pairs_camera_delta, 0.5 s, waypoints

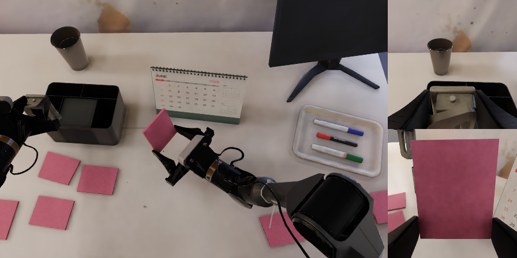R -63 31 786, -79 -45 42, 60 -72 35, 75. L -363 -60 734, 8 -67 74, 100 5 -7, 47. Camera 849, -2 -44 -90

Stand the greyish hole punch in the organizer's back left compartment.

R: position x=+0 y=+0 z=+0 rotation rx=+0.0 ry=+0.0 rz=+0.0 grip=-11 | L: position x=+2 y=-93 z=+57 rotation rx=-2.4 ry=-0.3 rz=+0.8 grip=-11
